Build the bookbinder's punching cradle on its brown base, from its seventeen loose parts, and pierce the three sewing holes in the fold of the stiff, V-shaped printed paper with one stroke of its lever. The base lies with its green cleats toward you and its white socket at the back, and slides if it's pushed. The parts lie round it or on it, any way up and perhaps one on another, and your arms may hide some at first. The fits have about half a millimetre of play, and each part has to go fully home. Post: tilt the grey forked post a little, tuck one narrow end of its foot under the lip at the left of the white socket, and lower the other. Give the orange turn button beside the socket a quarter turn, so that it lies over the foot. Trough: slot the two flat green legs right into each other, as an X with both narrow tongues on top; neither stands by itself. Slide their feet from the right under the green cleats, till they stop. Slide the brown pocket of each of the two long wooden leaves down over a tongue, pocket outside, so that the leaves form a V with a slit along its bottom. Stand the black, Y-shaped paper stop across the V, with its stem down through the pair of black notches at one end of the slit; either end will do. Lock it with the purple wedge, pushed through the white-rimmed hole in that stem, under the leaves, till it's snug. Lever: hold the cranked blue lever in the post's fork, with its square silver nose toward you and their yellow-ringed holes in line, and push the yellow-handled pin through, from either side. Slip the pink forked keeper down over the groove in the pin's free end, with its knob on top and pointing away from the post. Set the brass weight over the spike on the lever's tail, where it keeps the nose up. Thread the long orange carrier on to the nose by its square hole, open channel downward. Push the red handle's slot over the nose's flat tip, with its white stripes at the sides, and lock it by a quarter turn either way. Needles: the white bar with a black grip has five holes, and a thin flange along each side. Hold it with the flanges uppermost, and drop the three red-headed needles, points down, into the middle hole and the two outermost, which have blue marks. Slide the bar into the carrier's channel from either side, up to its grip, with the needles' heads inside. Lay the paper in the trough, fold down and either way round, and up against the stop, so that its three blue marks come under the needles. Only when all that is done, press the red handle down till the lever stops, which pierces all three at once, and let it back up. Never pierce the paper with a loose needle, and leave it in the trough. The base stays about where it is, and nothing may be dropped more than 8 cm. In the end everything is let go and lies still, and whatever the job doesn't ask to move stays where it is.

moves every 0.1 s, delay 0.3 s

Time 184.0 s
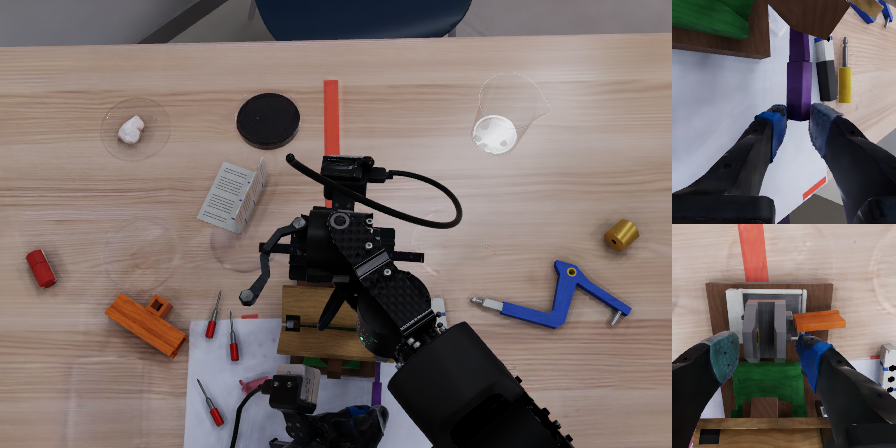C571 R500691308502597525600499494037e530630251 L512694266565557550570430489014e449638203

hold
hold
hold
hold
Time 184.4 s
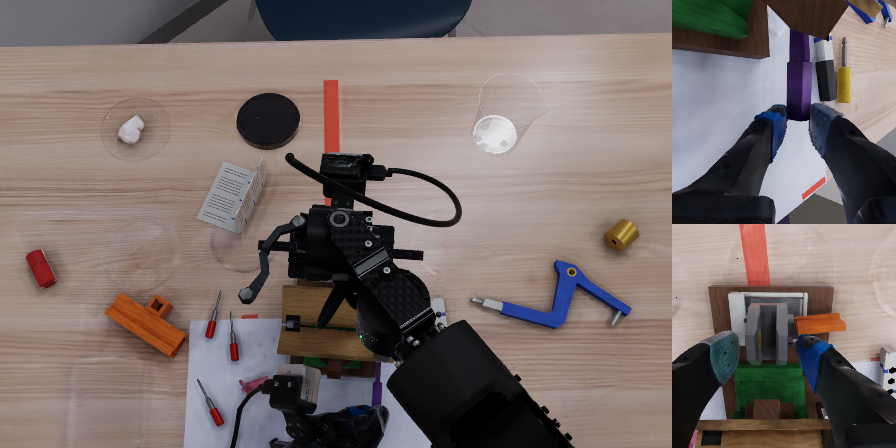C571 R500690308502597526600500494037e530629251 L512694266565557550570430489014e449638203

L501501501
L502501501
L502501504
L501500506
L500499508
L500498509500501500490
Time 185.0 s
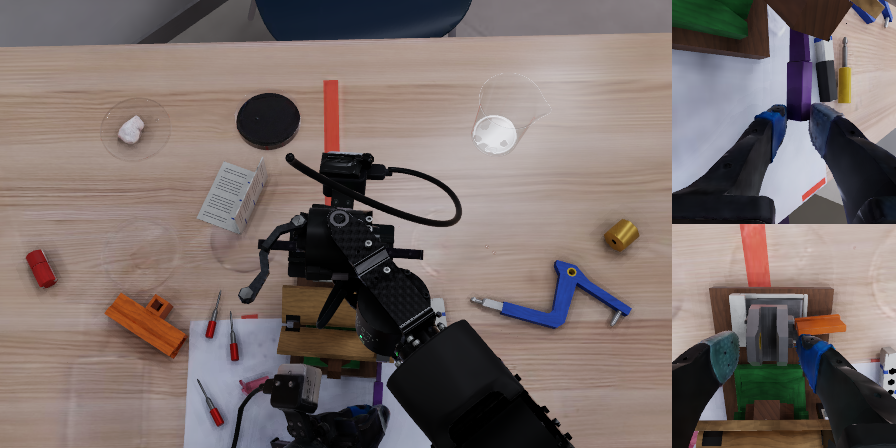C571 R500690308502596526600500493037e530629252 L512694267565557550570430489014e450638203

L499498509
L499498506
L499499503
hold
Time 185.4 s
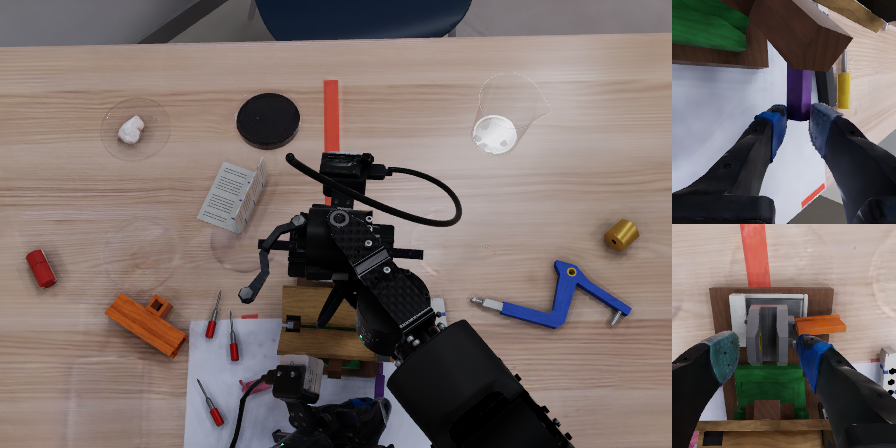C571 R500690308502596526600500493037e530629252 L513694269566557549570429489014e450639205

hold
R500500500500500500476 L501501503501498498490
R500500500500500500476 L503502505502495496490
R500500500500500500486 L503502506501497497490
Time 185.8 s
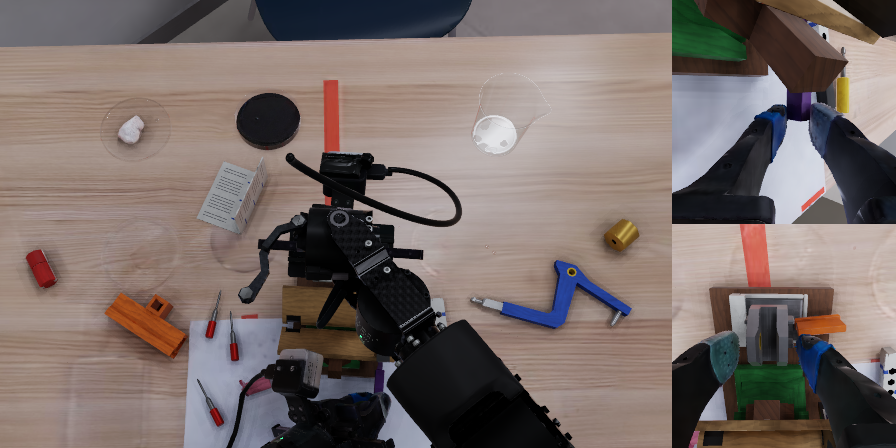C571 R500690308502596526600500493037e530629252 L513694269566557549570429488014e450639206

R500500500500500500490 L503502505
R500500500500500500490 L502500508
R500500500500500500490 L503499507502500500490
L502499507503500500490
